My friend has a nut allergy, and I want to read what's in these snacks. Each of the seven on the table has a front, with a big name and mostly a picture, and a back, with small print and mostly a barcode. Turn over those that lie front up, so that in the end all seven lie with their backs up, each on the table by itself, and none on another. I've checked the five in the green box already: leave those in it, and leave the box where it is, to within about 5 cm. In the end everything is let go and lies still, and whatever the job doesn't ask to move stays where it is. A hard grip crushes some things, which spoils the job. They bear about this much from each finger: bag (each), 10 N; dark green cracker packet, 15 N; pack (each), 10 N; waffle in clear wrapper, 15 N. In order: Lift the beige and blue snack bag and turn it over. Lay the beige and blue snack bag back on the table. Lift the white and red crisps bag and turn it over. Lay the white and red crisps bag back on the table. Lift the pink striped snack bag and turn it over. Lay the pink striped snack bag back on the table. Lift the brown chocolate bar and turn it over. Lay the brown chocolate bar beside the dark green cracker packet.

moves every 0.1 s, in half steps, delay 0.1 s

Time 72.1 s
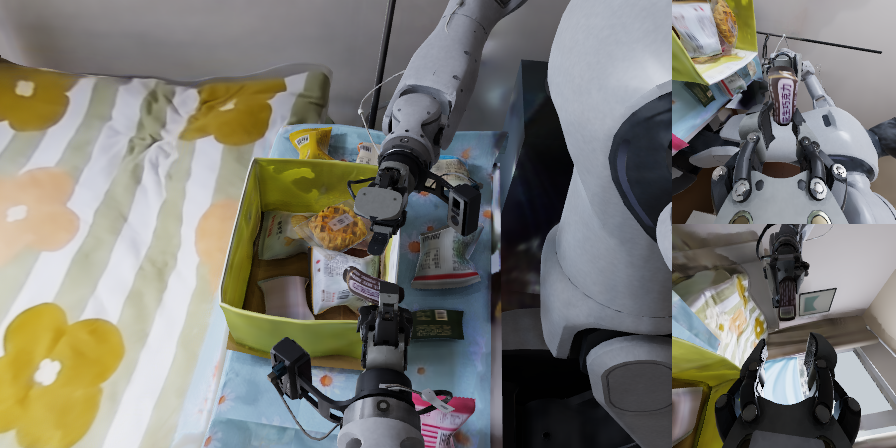C551 R512659374471485406496402517054e567639497 L516654351509516598496401516023e562594260

hold
hold
R490492470
R482488443
R488486452
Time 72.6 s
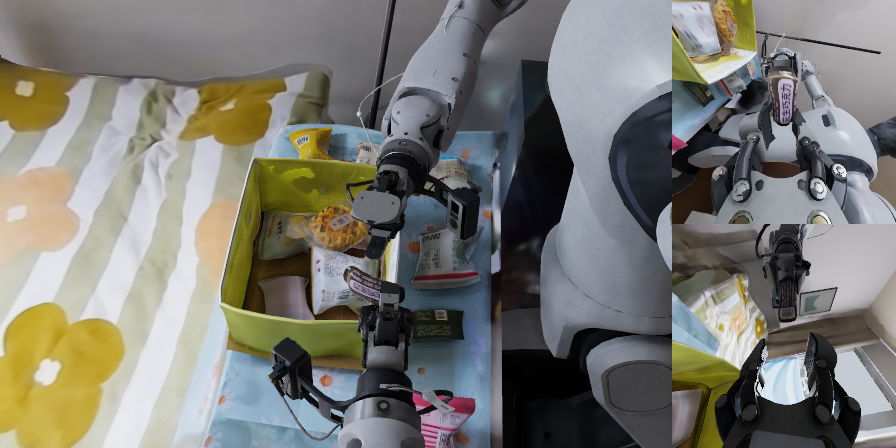C551 R511658371470485406496402517054e566640496 L516654351509516598495401516023e562594260

R489490458
R485494460
R488492459
R491492466
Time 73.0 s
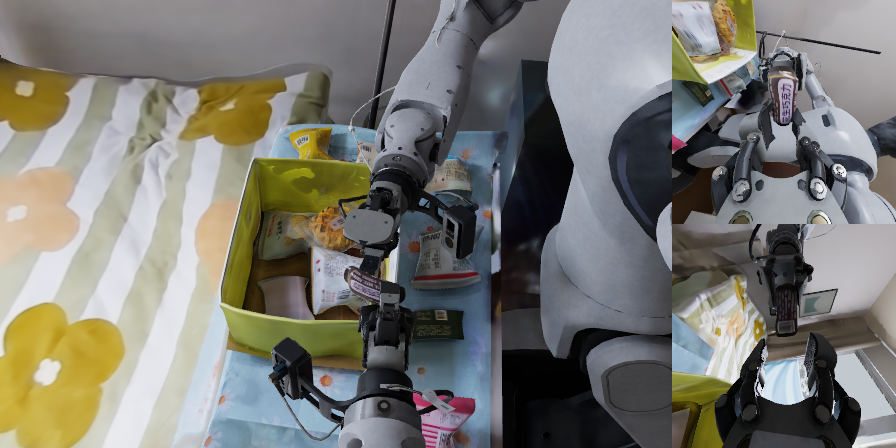C551 R508656361471485406496402517054e561642489 L516654351509516598495401516023e562594260

R494496480
R494496484499500502495
R491498485499500502495
R494496484500500500492
